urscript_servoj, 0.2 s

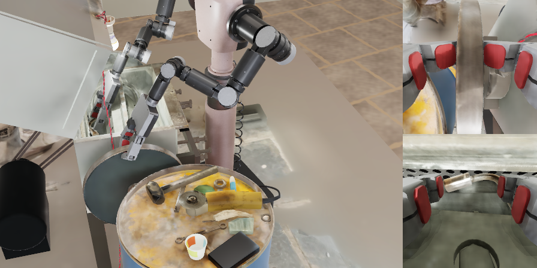R joints -64 105 -144 57 -12 -70 -110, 587 -219 -87, 47 -4 -88, -21 -98 -7, 100. L joints -134 -83 139 -86 -21 86 -37, 619 279 82, 46 -12 -88, -24 -97 0, 12. Torso joints 148. Base. Head -10 60. Camera 1078 1781 1378, -38 -70 -61, -88 48 0
servoj([-1.1129, 1.8274, -2.5088, 0.9971, -0.2094, -1.2232, -1.9215]) # right
rq_move(14) # right
servoj([-2.3346, -1.4444, 2.4276, -1.4949, -0.3746, 1.4958, -0.6455]) # left
rq_move(227) # left
set_torso([0.148])
set_base([0.000, 0.000, 0.0000])
set_head([-0.1729, 1.0471])

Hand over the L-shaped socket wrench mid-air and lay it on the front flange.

servoj([-1.1079, 1.8350, -2.5088, 0.9782, -0.2061, -1.2032, -1.9181]) # right
rq_move(15) # right
rq_move(229) # left
set_base([0.000, 0.000, 0.0001])
set_head([-0.1717, 1.0473])
